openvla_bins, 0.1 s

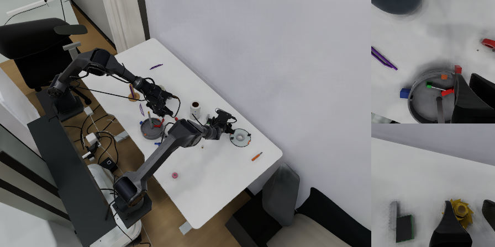R 214 -2 1269, 40 -22 89, 86 43 -28, 44. L -125 -45 1243, 8 41 91, 90 36 -24, 14. Camera 1095, 0 -55 -84

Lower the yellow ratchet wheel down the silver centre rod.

128 128 128 128 128 128 116 128 128 128 128 128 128 34
